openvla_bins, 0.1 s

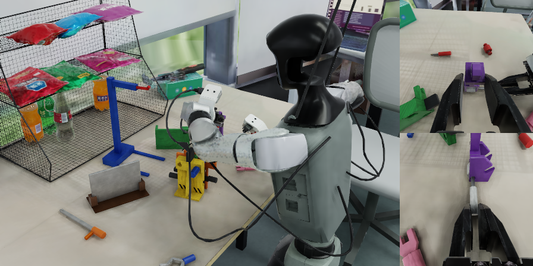R 127 56 1329, -69 32 64, 50 -43 75, 10. L 56 -43 1297, 43 8 90, 87 24 -44, 24. Camera 710, 0 -87 -49

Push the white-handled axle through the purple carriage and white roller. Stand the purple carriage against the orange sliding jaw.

126 127 129 128 128 128 0 128 128 128 128 128 128 0
